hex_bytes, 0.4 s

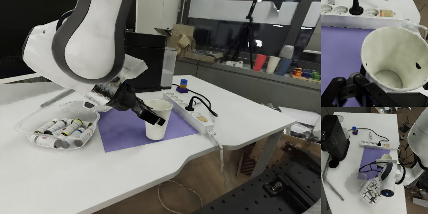R 15 246 448, 74 57 37, 47 -4 -88, 75. Camera 321, 5 43 90, 99 -11 0

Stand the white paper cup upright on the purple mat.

7FE7FC7FF8107FC800285
